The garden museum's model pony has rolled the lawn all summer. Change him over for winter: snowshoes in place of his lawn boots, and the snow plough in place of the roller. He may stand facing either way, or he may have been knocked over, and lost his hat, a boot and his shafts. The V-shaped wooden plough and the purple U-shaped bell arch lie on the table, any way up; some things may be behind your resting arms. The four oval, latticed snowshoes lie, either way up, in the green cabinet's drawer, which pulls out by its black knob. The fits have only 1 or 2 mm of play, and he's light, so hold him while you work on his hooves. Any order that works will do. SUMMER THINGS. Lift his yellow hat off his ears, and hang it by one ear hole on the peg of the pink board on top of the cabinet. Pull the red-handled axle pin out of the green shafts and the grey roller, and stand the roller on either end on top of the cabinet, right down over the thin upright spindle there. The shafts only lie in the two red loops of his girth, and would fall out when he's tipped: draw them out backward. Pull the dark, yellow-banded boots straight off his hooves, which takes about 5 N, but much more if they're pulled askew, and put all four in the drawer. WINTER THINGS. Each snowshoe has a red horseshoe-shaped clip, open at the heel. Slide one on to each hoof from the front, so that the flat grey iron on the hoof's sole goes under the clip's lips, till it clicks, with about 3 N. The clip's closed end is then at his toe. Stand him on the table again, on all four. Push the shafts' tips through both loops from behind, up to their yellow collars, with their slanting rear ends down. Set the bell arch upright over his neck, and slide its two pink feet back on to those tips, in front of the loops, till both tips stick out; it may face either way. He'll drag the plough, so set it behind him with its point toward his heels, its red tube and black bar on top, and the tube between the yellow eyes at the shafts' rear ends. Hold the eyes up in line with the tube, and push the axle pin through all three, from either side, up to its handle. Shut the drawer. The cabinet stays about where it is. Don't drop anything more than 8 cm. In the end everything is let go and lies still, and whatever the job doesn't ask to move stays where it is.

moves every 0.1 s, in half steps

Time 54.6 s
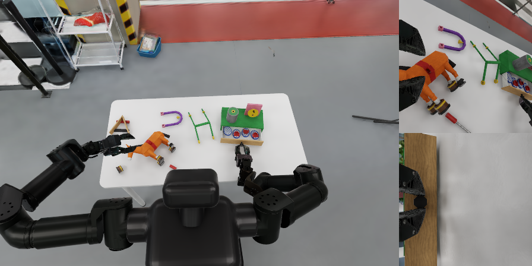C562 R563812398507550586400500508020e611721312 L421764380555569547528537412033e364684273

R498500476
R497500480
R499500484
R499498486
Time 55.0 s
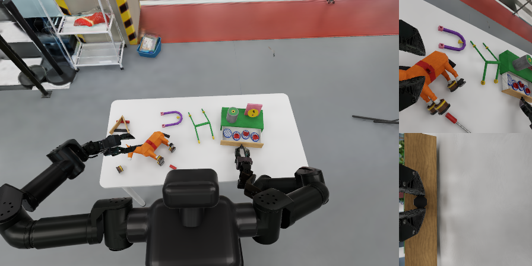C562 R563812395507550586400500508020e612722310 L421764380555569547528537412033e364684273

R499498484
R497498484
R499500488
R499500492
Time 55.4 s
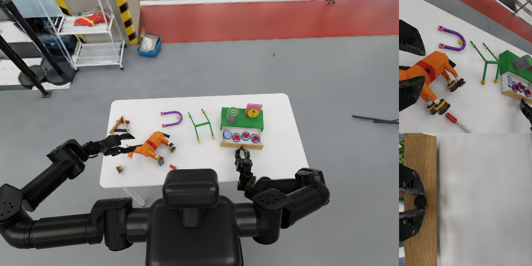C562 R563812393507550586400500508020e612722309 L421764380555569547528537412033e364684273

R498498496
hold
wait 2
R500500498500500500523
R500500500500500500523
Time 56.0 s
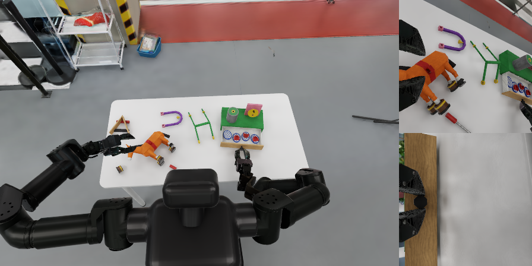C562 R562811392507550586400499508027e612722309 L421764380555569547528537412033e364684273

R500500500500500500520
R502500500500500500509
hold
hold
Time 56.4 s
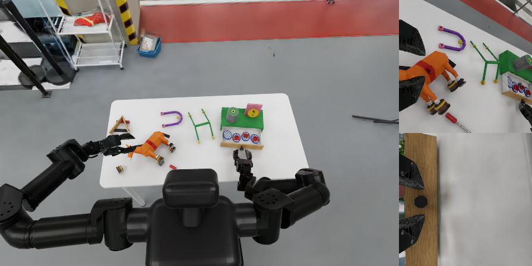C562 R562811392507550586400499508041e612722309 L421764380555569547528537412033e364684273

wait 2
R499486488
R498472476
R496454472496500500474
R496442476490500501474
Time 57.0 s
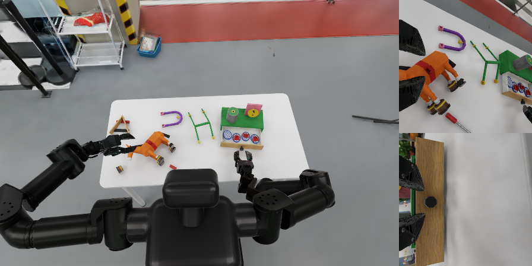C562 R562805387507553585400500508030e616717306 L421764380555569547528537412033e364684273

R494434500480500503479
R495436522474500502492
R490440537480498505500
R492456536484498503500
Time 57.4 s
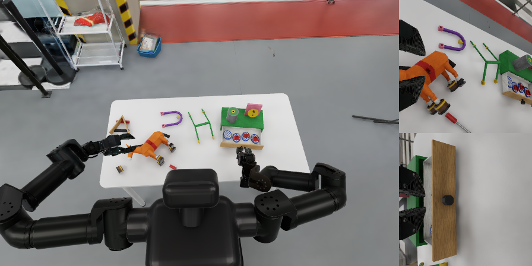C562 R562797389506566575400500508016e620707304 L421764380555569547528537412033e364684273

R498470532484500501500
R496472534484500501500
R498480534484500501500
R496486534482500503500
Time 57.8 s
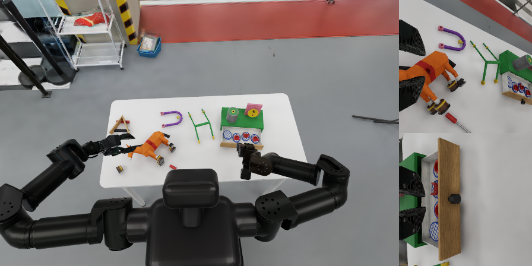C562 R561794393505578563400500508016e619702308 L421764380555569547528537412033e364684273

R498490532482500503500
R500490534484500501500
R500500532482500501500
R498506532482498501500
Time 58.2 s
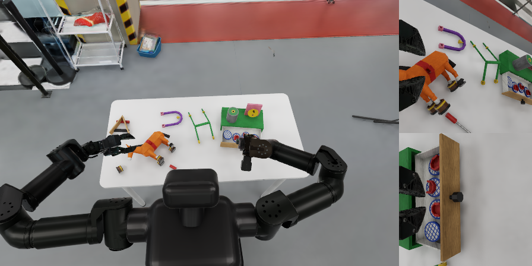C562 R561794397504585552400499508016e617701314 L421764380555569547528537412033e364684273

R500510532482500501500e476508537
R500512530482500501500e474510538
R498514528482500501500
R498514524484500501500
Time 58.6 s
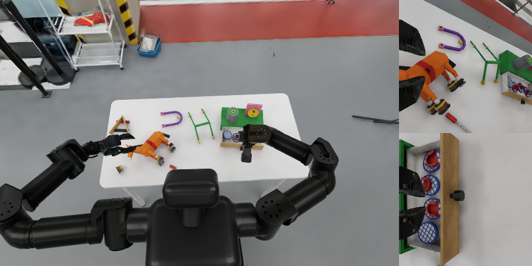C562 R560798402503593538400500508016e611702322 L421764380555569547528537412033e364684273

R501510522488500501500
R501508518490500501500
R501508514490502501500
R499506510494500500500
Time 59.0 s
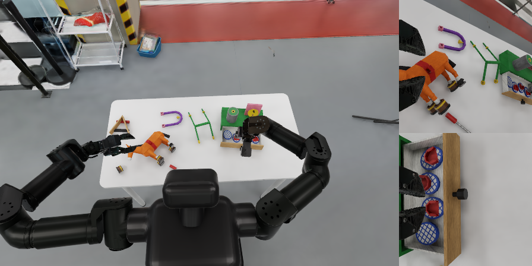C562 R560800405502595531400499508016e607702327 L421764380555569547528537412033e364684273

R501506510494500500500
R499508508490500499500
R499508512492500499500
R499504508
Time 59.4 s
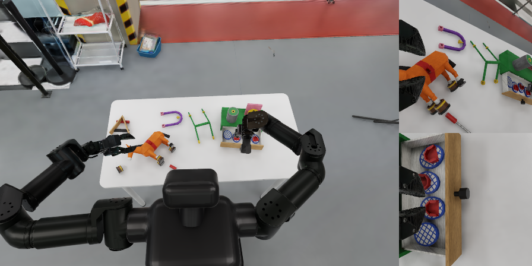C562 R560801407502596526400500508016e603702331 L421764380555569547528537412033e364684273

hold
hold
hold
R500514502
R500528506
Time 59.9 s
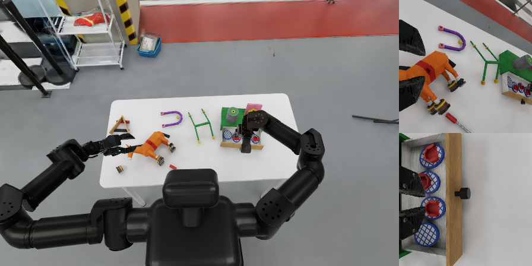C562 R560802408502597526400499508016e602703332 L421764380555569547528537412033e364684273

R501542508498500500500
R501548510
R503542508
R502538506
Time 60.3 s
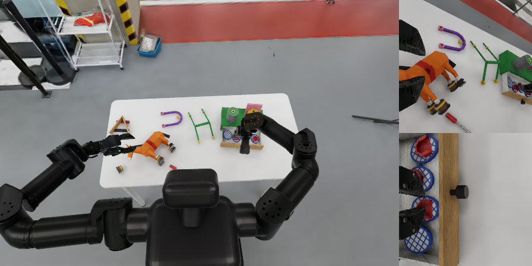C562 R560811410501597525400499508016e599706334 L421764380555569547528537412033e364684273

R502524504
R500516502
R502508502
hold
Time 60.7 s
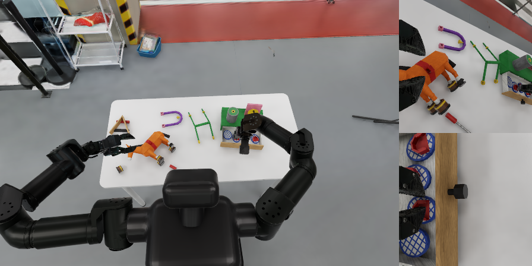C562 R560813410502597525400499508016e597707335 L421764380555569547528537412033e364684273

R500502500500500500484
R500502498500500500484
R500502498500500500490
R500500500500500500495
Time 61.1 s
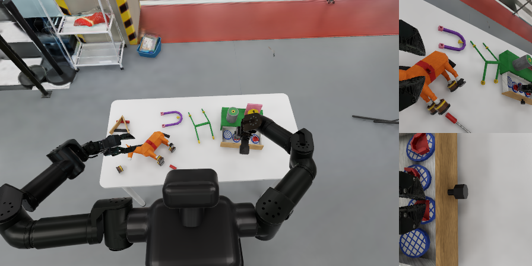C562 R560813411502597525400499508006e597707335 L421764380555569547528537412033e364684273

R500500500498500500495
R500500500498500500495
R500490498
R500478496
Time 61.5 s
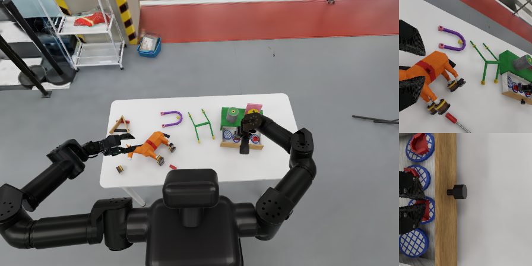C562 R561813410502597524400500508006e597706335 L421764380555569547528537412033e364684273

R500454498
R498436500
R496428500
R496428500
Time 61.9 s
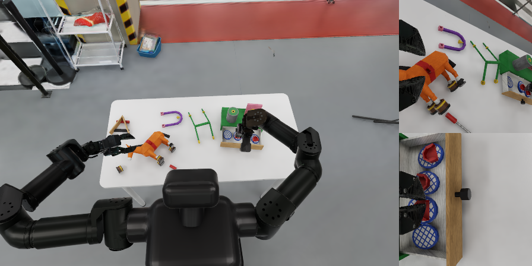C562 R561802408502597524400500508006e601702333 L421764380555569547528537412033e364684273

R498444500
R498458504e513494491
R500480502e506502494
R498492502
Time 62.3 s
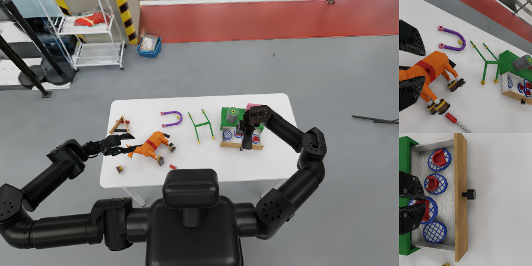C562 R560795408502597525400500508006e603701332 L421764380555569547528537412033e364684273

hold
hold
hold
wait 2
R488494493501500510495 L524504498499504492540
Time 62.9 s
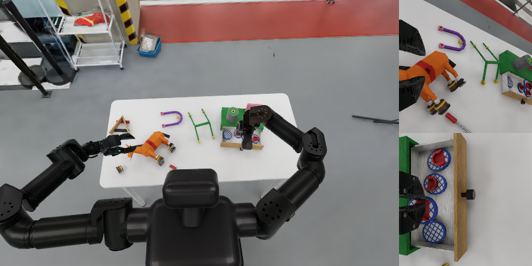C562 R560795408502597524400500508006e603701332 L421764380555569547528537412033e364684273

R477492487503498518495 L548508495497508484540
R471492478502498524495 L567512492495512478533
R467492476502498526495 L571514492494512476515
R473492478500498524495 L566512494495510478505
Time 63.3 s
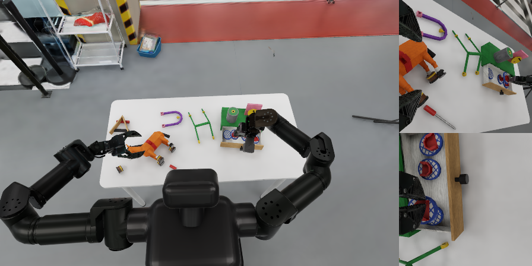C562 R554793404484595526402481506006e609701326 L434766379569560540526531409074e364692278

R466490474502498530495 L560510496495510480500
R456486467502498538495 L557510494495510482500
R454488461501498540495 L554510495497510482500
R454486463501498540495 L555510493497510482500
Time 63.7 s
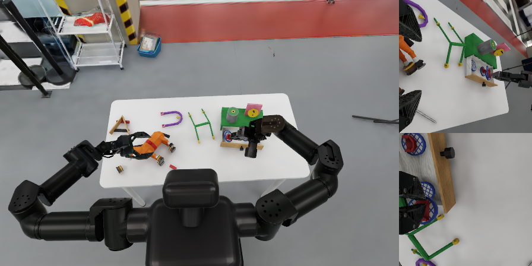C562 R544790398458587527411455504006e614701319 L446767378579551533523525406075e365701282

R454488463502496538495 L554512495495508482500
R456488463504496538495 L554510495495508482500
R454488463501498540495 L555510493495510482500
R454490461501498540495 L555510493495510482500
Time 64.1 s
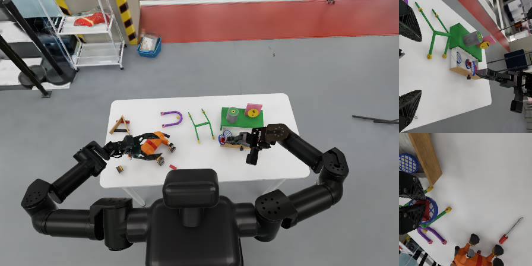C562 R534786391434570528428431500006e617703312 L457769377587541526519520404075e368710287

R454490463502498538495 L554510495495508480500
R454490459502496538495 L554510495497508480500
R454490459501496540495 L555512493497510482500
R454494459499498540495 L557510494495510482500e533562516
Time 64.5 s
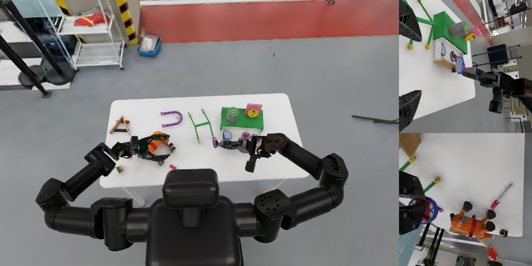C562 R525782385416546527451413497006e618706309 L469770375594530519515515402075e373721291

R454494459500498538495 L554510495495510482500e535562516
R454494459502496538495e490540493 L554508497497508482500
R454492461501496540495e486546495 L552508497497508482500
R454492465499498540495 L555510493495510482500
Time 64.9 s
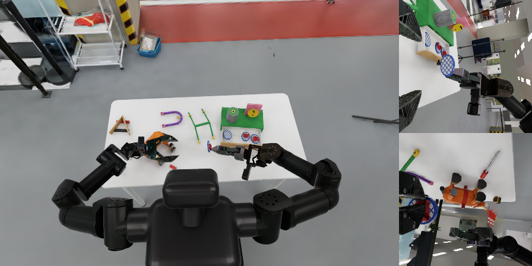C562 R515779377405520526478403494006e617713308 L480771374598517512510511401075e380732295

R464496472500498530495 L552512495495508484500
R475500478501498520495 L546508497497508484500
R483500487499500514495 L538506498497506486500
R487500489499500510495 L530506500497504490500
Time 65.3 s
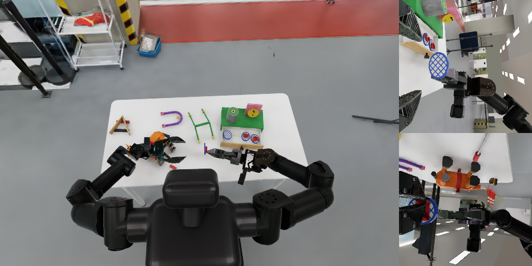C562 R510778373403506525492400494006e614718309 L488773374600507507506508401075e388739298

R489500489499500508495 L524504500499504492500
R492500494500500506495 L518502499500504494500
R492500494500498506495 L514502501
R494500496 L514502501498502496500
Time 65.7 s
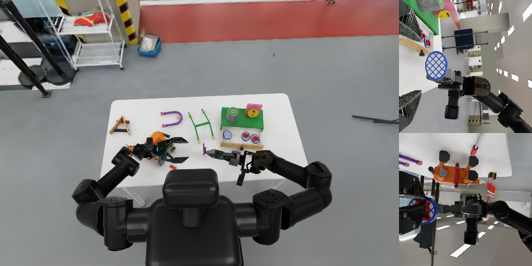C562 R509777372403501524497400494006e613719309 L492773373600504504504507400075e391742300

R492502494500500506495 L516502499498502494500
R492500494500500506495 L516502499498502494500
R493502492500500504495 L514502499
R496500496 L508502499
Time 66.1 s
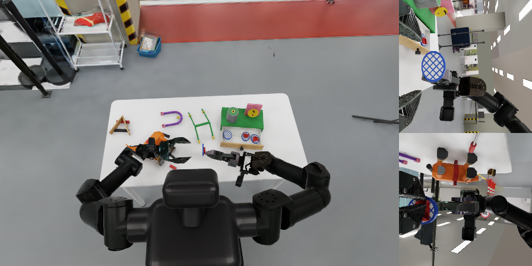C562 R508777371403498525500400493006e613720309 L495774373600501503503506400075e394744301

R498502496
hold
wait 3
L516502499500502498500
L530502498500504498500
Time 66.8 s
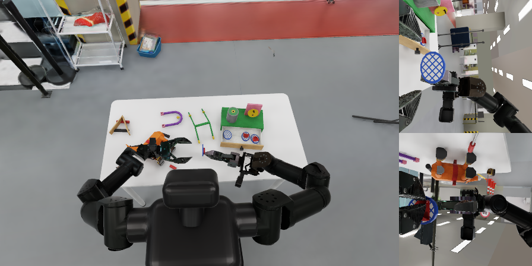C562 R507777371403498524500400493006e613721309 L497774373600500503503506400075e395744301

L540500499
L534500502
L530500502500502500500
L520500501
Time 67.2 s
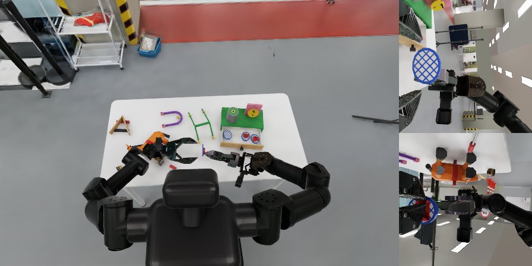C562 R507777371403498525500400493006e613721309 L504774373600500501501507400075e399746303

L516500501
L514502501
L516500501
L516500501
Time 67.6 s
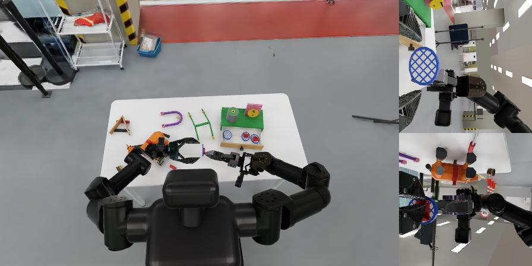C562 R507777371403498525500400493006e613721309 L507774373600500501501506400075e400747304

L512500501
L510500501
L508500502
L506500500
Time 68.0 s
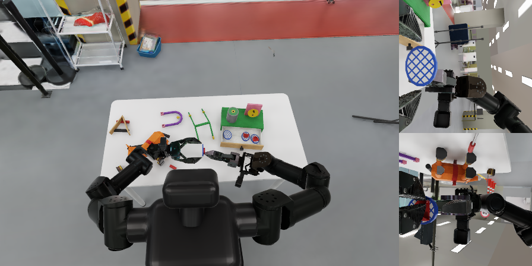C562 R507777371403498525500400493006e613721309 L508774373600500501501506400075e401747305

hold
L500500502500500500460
L500500502500500500460
L500500502500500500460
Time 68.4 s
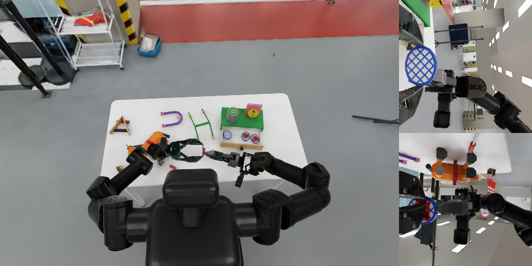C562 R508777371403498525500400493006e613721309 L509774373600500501501506400062e401747305

L500500500500500500460
L500500500500500500460
L500500500500500500460
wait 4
R500500500500498500514
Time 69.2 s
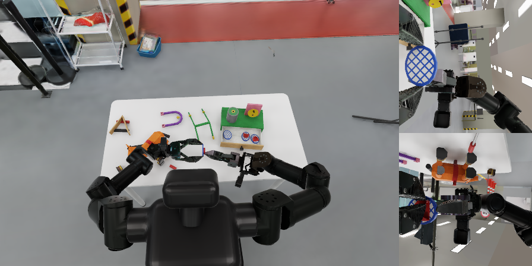C562 R508777371403498524500400493006e613721309 L509774373600500501501506400062e401747305

R500500500500498500510
R500498500500500500508
R500498502
hold
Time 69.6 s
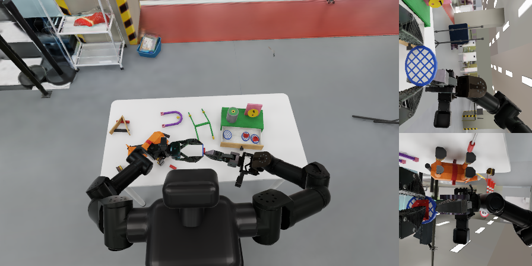C562 R507777371403498524501400493014e613721309 L509774373600500501501506400062e401747305

hold
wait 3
R516500497
R530500494
R548504497500502494532
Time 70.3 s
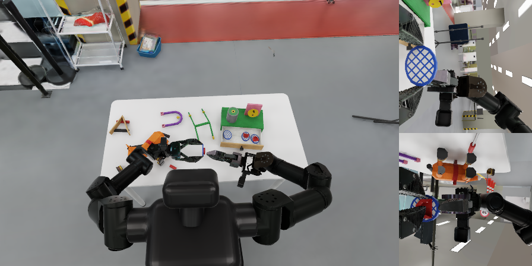C562 R511777370403498524500400493018e614719308 L509774373600500501501506400062e401747305

R556506502499502488532
R559510514497504478525 L500506500503504508490
R557512526496504470510 L500512498507508514490
R550510535496504468500 L500516498513512523490
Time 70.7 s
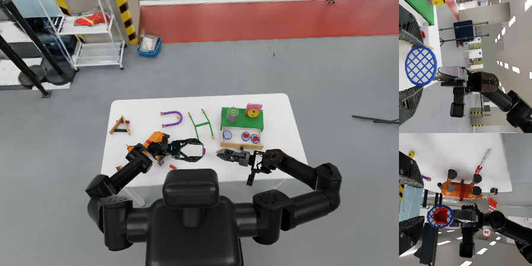C562 R522780372404514526485401497045e618713305 L509776373600505498498509400062e401746306

R545510543498506466500 L500522496514516527490
R543512543498506464500 L500522496516518531490
R546512541496504464500 L500524496518518533490
R543512543496504464500 L502522496518518531490
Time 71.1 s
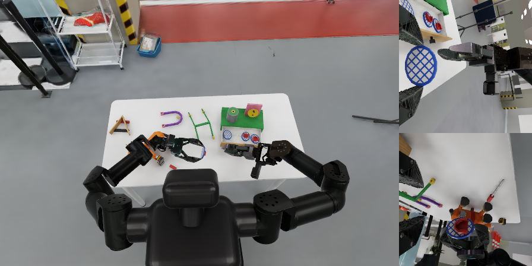C562 R531785380412539528459409501046e620708305 L509782372596527489484518403062e399741312

R545514547498506464500 L502522496518518531490
R545512545498506464500 L502524496516518533490
R545514545496506464500 L504522494516518533490
R543512545496506464500 L504522494518518531490
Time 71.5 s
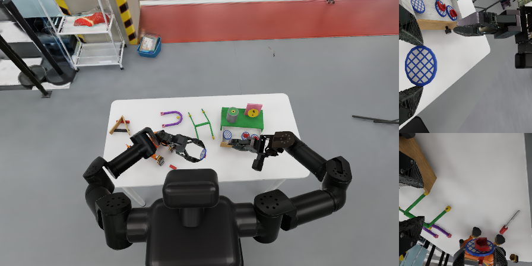C562 R542790389431565530433426507046e619705308 L508788372583554482465523409062e400735319

R541512545496504464500 L502522494518518531490
R541512545496504464500 L502524494516518531490
R543512547496504464500 L504524494516518531490
R541514545496504464500e480512531 L504524494516518533490
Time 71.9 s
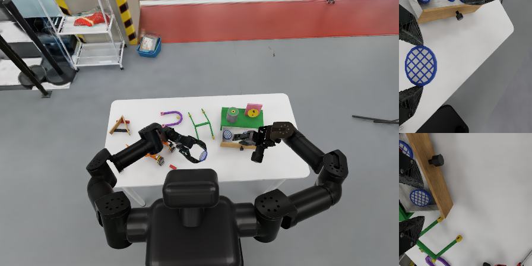C562 R552794398452583529416447512046e616704314 L508794372565573481450524417062e404731325

R541514545498506464500e476514533 L502524492516518533490
R539516545498506466500 L504524492518518531490e532490526
R541516543496504464500 L502526492516518531490
R543516543494504462500 L504524492514518533490
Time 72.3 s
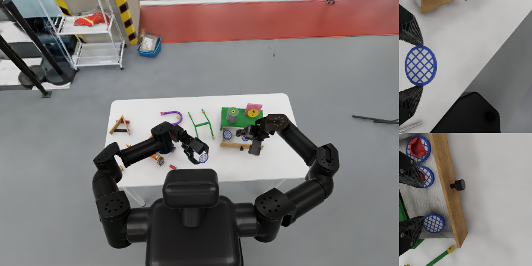C562 R562798406478593528405472517046e611706321 L508800371544588484435519426062e410729331

R541518543494506464500 L502524496516518533490
R538516540496506468500 L502524494518518533490
R534514534498504470500 L501528492516518533490
R524510526497502478500 L502528492516518533490
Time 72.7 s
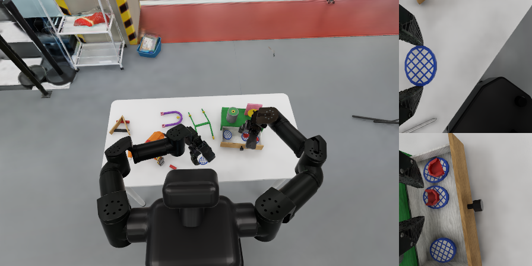C562 R570801413500597525402495521046e603707329 L508805371520598492423511437062e420726337

R515508517497502486500 L498528496516518533490
R509504509499500492500 L498536496512514527490
R504502504 L498540498509510521490
R500500502 L494530498505506514490
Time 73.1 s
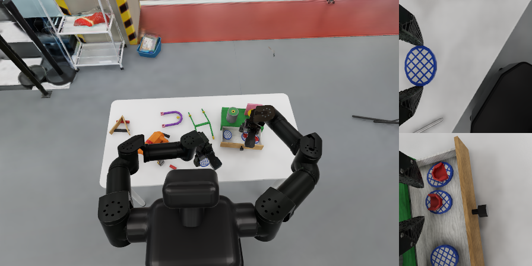C562 R571802414505597524402500522046e600708332 L508811370503600499417502445062e429725339

L496524500504504506490
L496522502
L496524498500500504490
L500522496e511518491
